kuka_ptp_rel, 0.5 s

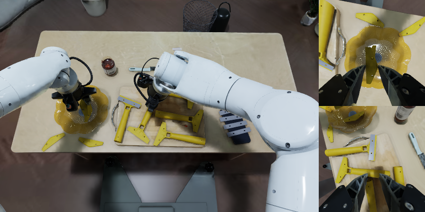R joints 7 -80 -33 -68 79 40 31, 477 49 95, 3 29 -96, 97 -24 -4, 27. L joints -16 -44 47 -77 17 -45 -42, 458 314 78, -1 0 -100, -23 97 0, 29. Camera 154 11 851, 38 1 -93, 6 -100 2

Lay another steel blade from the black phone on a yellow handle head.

R: PTP_REL {A1 4.17, A2 7.88, A3 -4.34, A4 -9.36, A5 -5.47, A6 -3.75, A7 1.44}
R: GRIP(26.9)
L: PTP_REL {A1 -0.47, A2 -4.04, A3 -0.13, A4 -0.07, A5 -12.82, A6 8.42, A7 -7.92}
L: GRIP(25.5)
